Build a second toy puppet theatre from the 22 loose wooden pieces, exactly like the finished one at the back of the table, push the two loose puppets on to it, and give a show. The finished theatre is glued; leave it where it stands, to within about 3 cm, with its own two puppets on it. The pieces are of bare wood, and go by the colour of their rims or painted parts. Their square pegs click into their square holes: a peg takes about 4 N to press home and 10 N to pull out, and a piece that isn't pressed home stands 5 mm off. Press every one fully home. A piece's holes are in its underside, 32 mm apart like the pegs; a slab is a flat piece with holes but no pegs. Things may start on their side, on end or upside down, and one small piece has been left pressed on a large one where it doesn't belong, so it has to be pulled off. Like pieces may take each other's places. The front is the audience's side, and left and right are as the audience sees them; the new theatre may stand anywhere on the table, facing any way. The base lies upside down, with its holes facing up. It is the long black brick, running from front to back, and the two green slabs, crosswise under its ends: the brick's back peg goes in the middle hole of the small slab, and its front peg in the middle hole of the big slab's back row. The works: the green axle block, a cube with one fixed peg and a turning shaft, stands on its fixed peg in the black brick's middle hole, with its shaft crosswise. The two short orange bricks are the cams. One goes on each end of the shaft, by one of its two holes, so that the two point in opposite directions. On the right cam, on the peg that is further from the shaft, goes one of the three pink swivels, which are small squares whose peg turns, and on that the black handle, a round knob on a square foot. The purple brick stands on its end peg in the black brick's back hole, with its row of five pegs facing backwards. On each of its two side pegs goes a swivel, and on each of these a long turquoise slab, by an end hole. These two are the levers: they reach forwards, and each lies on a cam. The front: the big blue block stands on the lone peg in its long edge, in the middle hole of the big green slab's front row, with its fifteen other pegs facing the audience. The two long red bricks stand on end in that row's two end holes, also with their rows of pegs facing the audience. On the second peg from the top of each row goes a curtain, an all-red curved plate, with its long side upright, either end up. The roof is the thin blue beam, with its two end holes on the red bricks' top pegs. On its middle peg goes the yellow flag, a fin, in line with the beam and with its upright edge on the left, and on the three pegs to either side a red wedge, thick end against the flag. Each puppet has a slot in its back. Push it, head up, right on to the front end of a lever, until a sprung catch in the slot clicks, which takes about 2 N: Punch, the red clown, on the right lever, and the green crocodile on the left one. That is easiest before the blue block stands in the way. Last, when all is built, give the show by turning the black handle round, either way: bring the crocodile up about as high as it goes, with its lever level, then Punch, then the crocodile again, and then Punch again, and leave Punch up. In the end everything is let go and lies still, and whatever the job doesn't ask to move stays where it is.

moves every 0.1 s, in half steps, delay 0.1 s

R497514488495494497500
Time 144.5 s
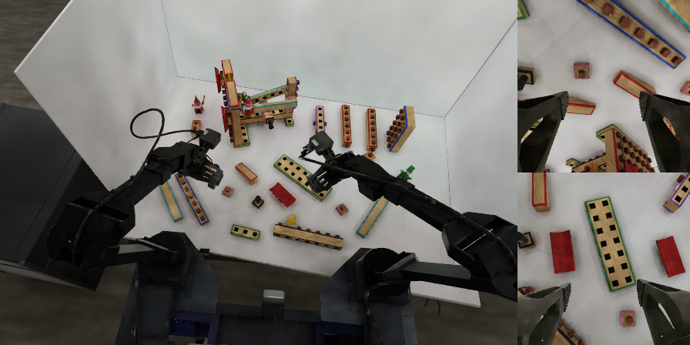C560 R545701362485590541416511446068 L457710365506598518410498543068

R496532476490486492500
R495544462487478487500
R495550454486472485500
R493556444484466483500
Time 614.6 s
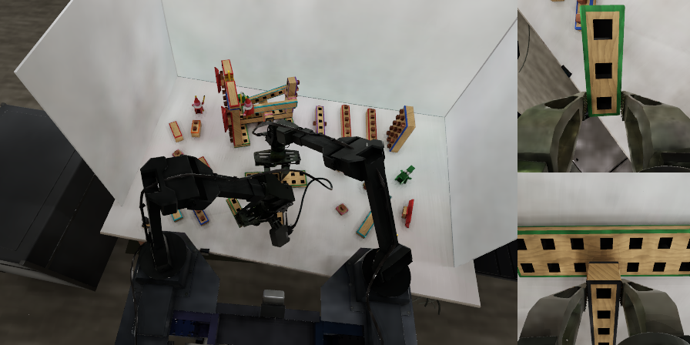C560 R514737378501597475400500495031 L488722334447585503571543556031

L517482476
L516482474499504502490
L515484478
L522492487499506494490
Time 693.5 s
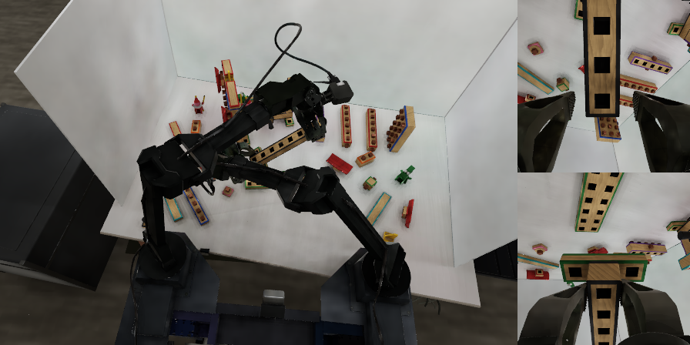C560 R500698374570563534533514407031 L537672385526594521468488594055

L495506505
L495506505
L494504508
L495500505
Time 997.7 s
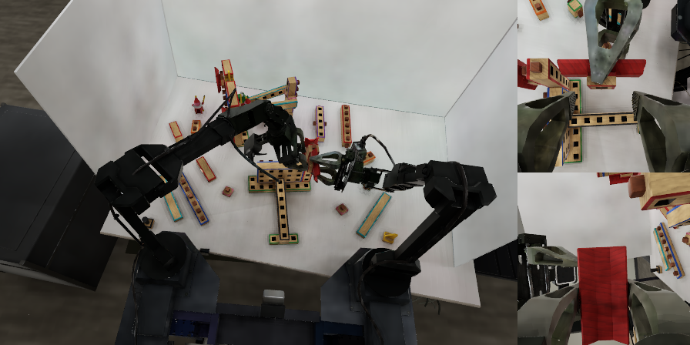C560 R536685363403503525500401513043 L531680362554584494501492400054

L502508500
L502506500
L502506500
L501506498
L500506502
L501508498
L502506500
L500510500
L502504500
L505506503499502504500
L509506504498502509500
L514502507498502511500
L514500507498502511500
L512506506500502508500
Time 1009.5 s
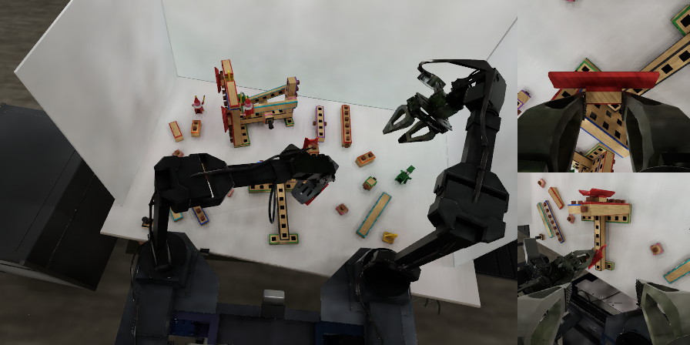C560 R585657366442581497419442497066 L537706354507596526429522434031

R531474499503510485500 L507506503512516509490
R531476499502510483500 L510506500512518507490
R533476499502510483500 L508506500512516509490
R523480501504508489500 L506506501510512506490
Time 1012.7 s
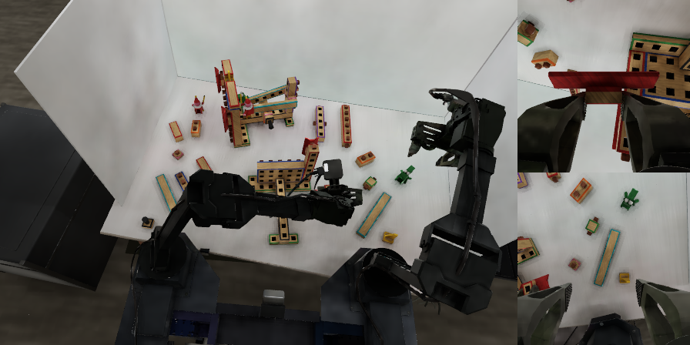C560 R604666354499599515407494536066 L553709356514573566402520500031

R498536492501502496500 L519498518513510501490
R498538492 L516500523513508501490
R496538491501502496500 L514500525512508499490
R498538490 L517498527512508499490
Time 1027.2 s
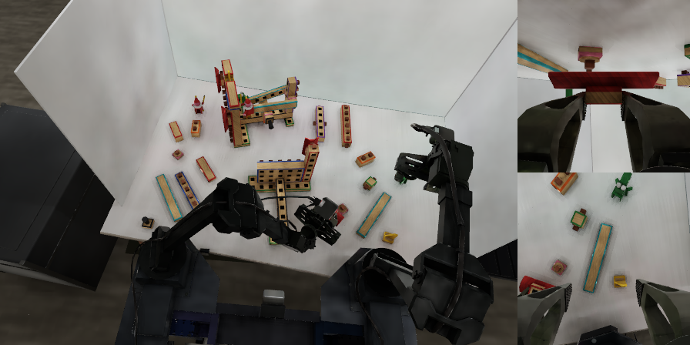C560 R603685347508598519408500539067 L559732348561549562428501570031

R500508500 L490496484500504498490
R500508500 L491496486
R500506502 L491496486
R500506500 L493496489
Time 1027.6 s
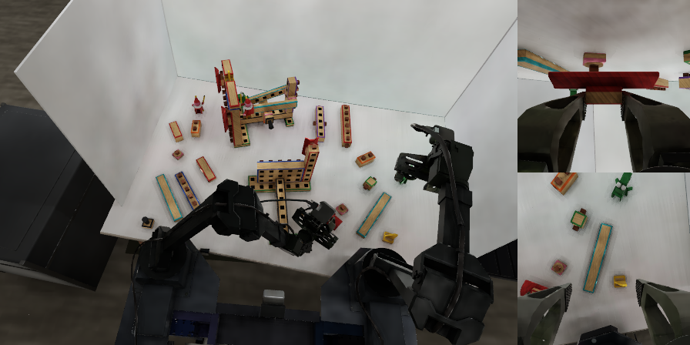C560 R603685347508598519408500539067 L557733345562549561430501571031

R500506502 L496498493
R500508500 L498502499
R500506502 L496508499
R499508502 L496510501
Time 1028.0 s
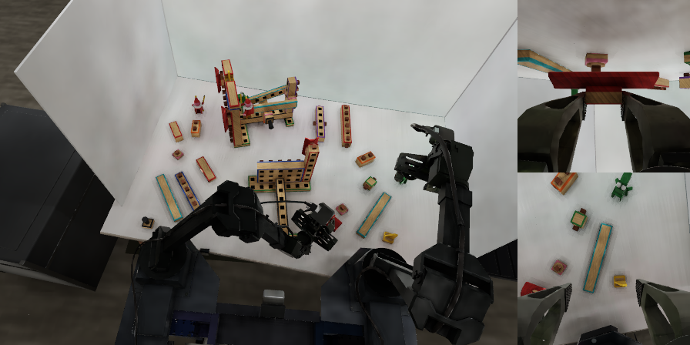C560 R603685347508598519408500539067 L557732344563548561430502571031

R500506500 L496516501
R498508500 L494518499
R500506502 L498516499
R500506502 L498516500
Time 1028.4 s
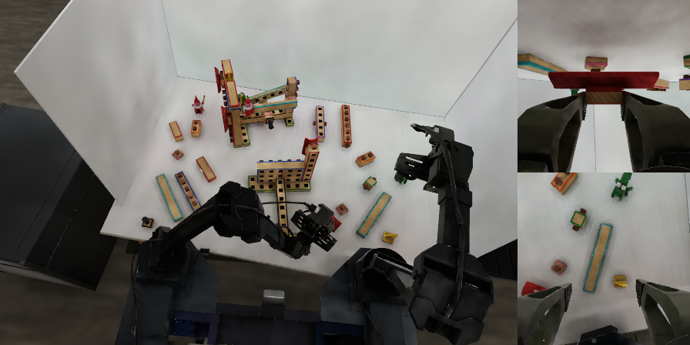C560 R603685347508598519408500539067 L557734344563548561430502571031

R500506500 L500514498
R500506502 L500514500
R500506502 L501514498
R500506500 L502510501
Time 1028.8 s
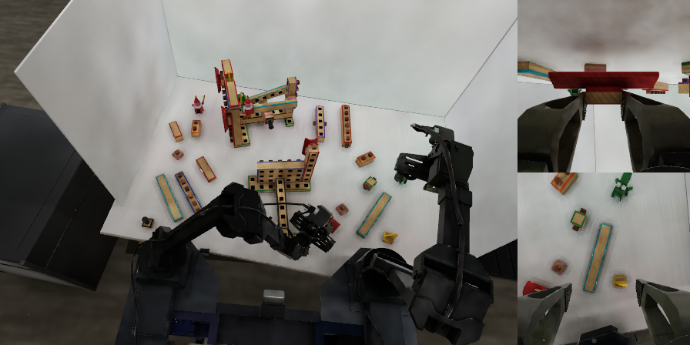C560 R603685347508598519408500539067 L556736344563549561430502571031

R500506500 L504506499
R500506502 L504504499
R500506502
R500506502
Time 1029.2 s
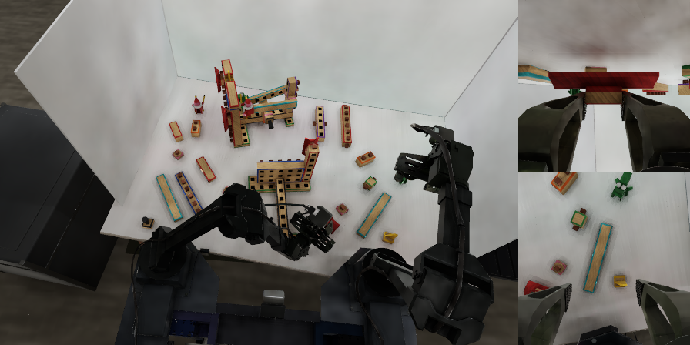C560 R603685347508598519408500539067 L556737344563549561430502571031

R500506500
R500506500
R501504504
R500506502
R500506502
R498506500
R498506500
R500504502
R500506502
R500504502
R500506500
R500506502
R500506502
R500506502
R500506502
R499506502
R500506502
R500506500
R500506500
R500506502
R500508500
R500506502 L500504500
R500506502 L500508502
R500508500 L502512500
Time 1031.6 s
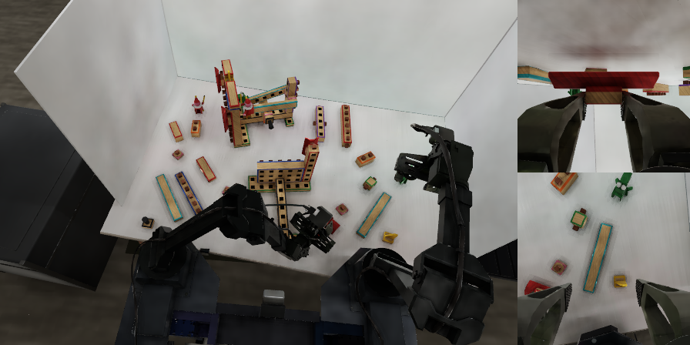C560 R603685347508598519408500539067 L556738344563549561430502571031

R500506502 L505510503
R502506501 L506504501
R500506502 L504504501
R498506500 L503508503
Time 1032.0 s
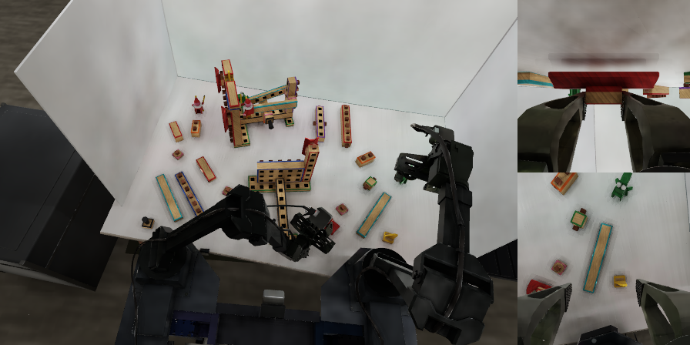C560 R603685347508598519408500539067 L557740344563549561430502571031

R500504502 L505510503
R500506500 L504510501
R500506500 L503508503
R500508500 L502506501
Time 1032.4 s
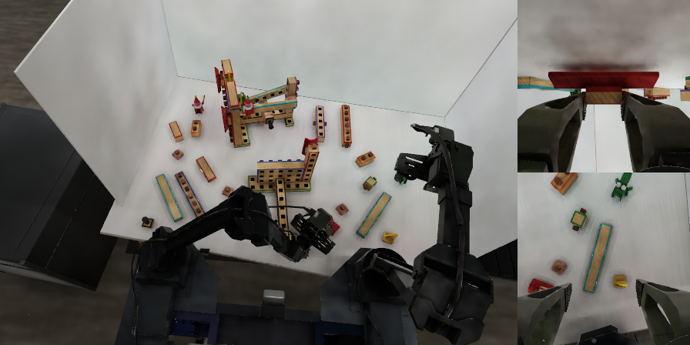C560 R603685347508598519408500539067 L557741344563549561430502571031

R500508500 L502506501
R500508500 L500508502
R502506501 L500510500
R500506502 L500506502
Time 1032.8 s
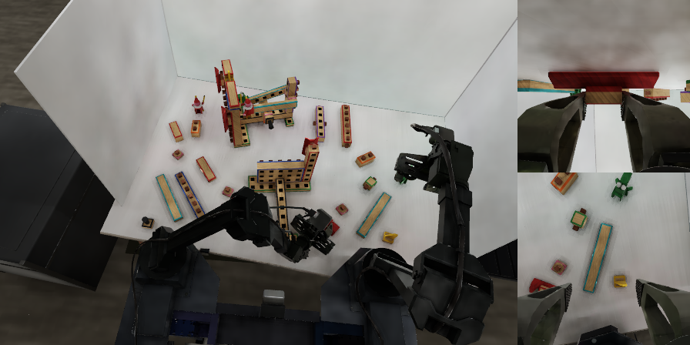C560 R603685347508598519408500539067 L557742344563548561430502571031

R500506500 L500506500
R502506501 L498506500
R500506500 L500504500
R500506500 L496508501
R500506500 L500504500
R500506500 L498506500
R500506502 L499506502
R500506500 L498506500
R500506500 L496506501
R500508500 L498504500
R500506502 L498506500
R500506500 L496508501
R500506500 L498508500
R500506500 L498506500
R500506500 L500506500
R500506500 L500506500
R500506500 L498508499
R499504502 L494506501
R500504502 L498504500
L498506500
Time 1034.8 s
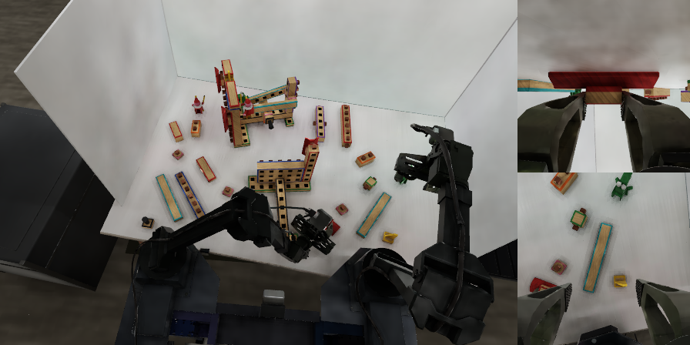C560 R603685347508598519408500539067 L558742344563548561430502571031

L498506500
L498504500
L496506501
L498506500
L498506499
L496508501
R501496512500498500494 L496506501500500500525
R505492523501498498494 L496508501500500500525
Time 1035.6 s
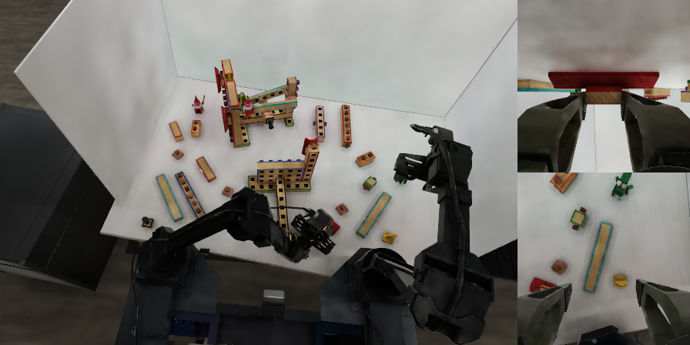C560 R602686347507598518408500539066 L558743344563548561430502571032

R508488533 L498504500500500500521
R509486537
R509486537502498500500 L497502503
R507484539 L493504506
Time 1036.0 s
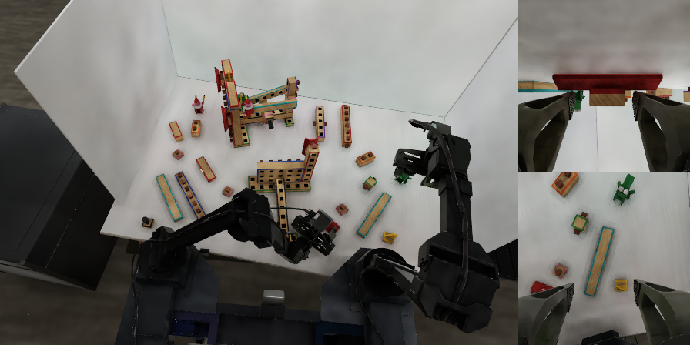C560 R603686351507598517408500538062 L558743344564547560431502572055

R508484541504496499500 L499502502
R506486542 L495504503
R508484541506496499500 L497502503
R508486541503496497500 L497504503
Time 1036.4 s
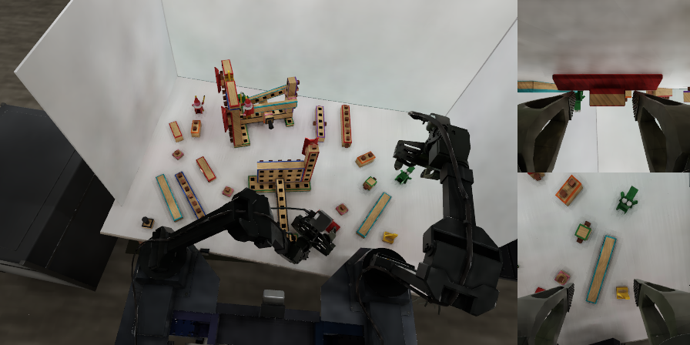C560 R604685357507598517407500537062 L558743344564547560431502572055

R506486536 L495502503
R504486536504496499500 L496496507
R505486538506496499500 L497490503
R505486540506498499500 L495484503
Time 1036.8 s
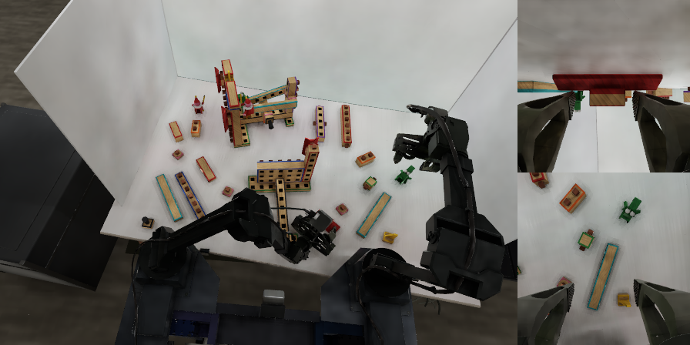C560 R605685362507598518406500535062 L558743344564547560431502572055

R503486540506496499500 L494478501
R505488540 L495474503
R505488540 L495470503
R504488542506496499500 L497470503
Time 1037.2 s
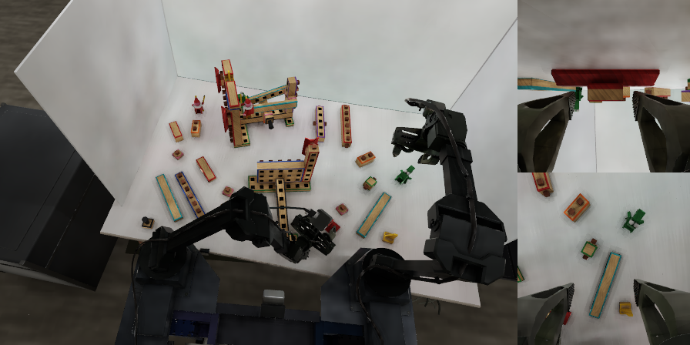C560 R605685368506598518406500534062 L557741344563548561430502571055

R503486532 L495476505
R503488532 L495474503
R502488536 L497468503
R501492539503498497500 L499464502
